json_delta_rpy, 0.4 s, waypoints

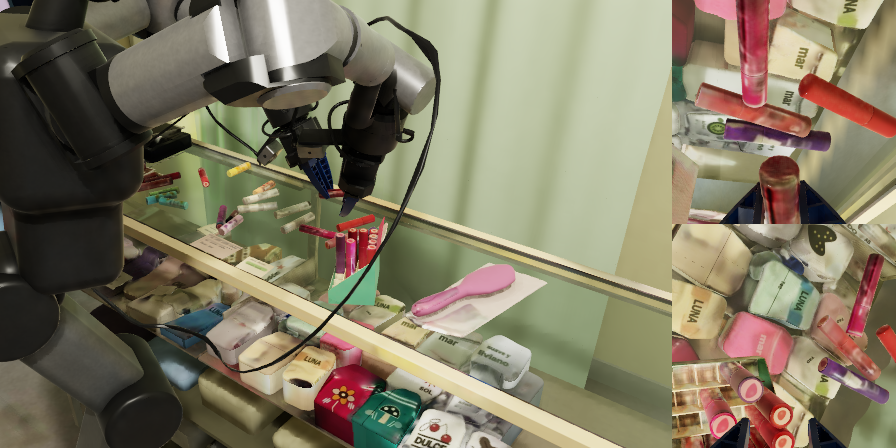R 383 -200 150, 0 44 -90, 64 69 34, 27. L 443 -43 99, 25 -40 -88, 82 57 -3, 15. Camera -156 -1016 648, 47 74 -48, 84 -54 -1

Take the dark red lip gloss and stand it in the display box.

{"right": {"position": {"x": 4.9, "y": 11.0, "z": 39.6}, "rotation": {"roll": 20.6, "pitch": -0.6, "yaw": -0.7}, "grip": 0.29}, "left": {"position": {"x": -38.0, "y": -46.6, "z": 48.3}, "rotation": {"roll": -8.1, "pitch": -10.0, "yaw": -21.4}, "grip": 0.00}}
